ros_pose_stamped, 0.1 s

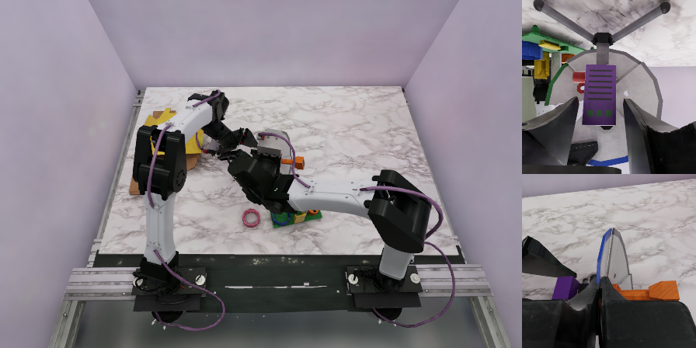R 336 9 184, 96 -23 -16, -23 -97 2, 3. L 370 62 108, -19 -62 -76, 96 -29 0, 48. Camera -107 49 848, 48 -1 -88, -1 -100 0
right_pose: {position: {x: 0.3364, y: 0.0093, z: 0.1840}, orientation: {x: 0.756, y: -0.079, z: 0.645, w: 0.083}}
right_gripper: {position: 0.0032}
left_pose: {position: {x: 0.3704, y: 0.0616, z: 0.1077}, orientation: {x: 0.754, y: 0.557, z: -0.280, w: 0.206}}
left_gripper: {position: 0.0481}

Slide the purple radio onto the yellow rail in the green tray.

right_gripper: {position: 0.0000}
left_pose: {position: {x: 0.3702, y: 0.0585, z: 0.1155}, orientation: {x: 0.755, y: 0.556, z: -0.275, w: 0.215}}
left_gripper: {position: 0.0483}
